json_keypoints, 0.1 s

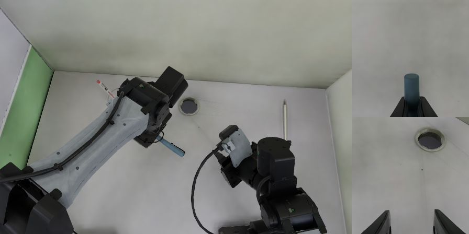R 221 -147 122, 64 41 -65, 57 -82 5, 35. L 288 39 113, 15 11 -98, 77 -64 4, 10. Camera 63 -19 765, 37 -2 -93, -7 -100 0
{"right": {"points": [143.4, -196.6, 199.3, 204.8, -124.5, 120.4, 236.4, -169.9, 123.1]}, "left": {"points": [271.0, 25.9, 230.7, 300.2, 29.7, 113.4, 276.8, 49.1, 112.2]}}

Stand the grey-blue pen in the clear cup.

{"right": {"points": [136.7, -225.0, 183.7, 197.0, -157.1, 99.8, 226.2, -209.0, 99.9]}, "left": {"points": [289.7, 34.0, 238.1, 323.8, 59.7, 125.5, 308.3, 72.3, 125.5]}}
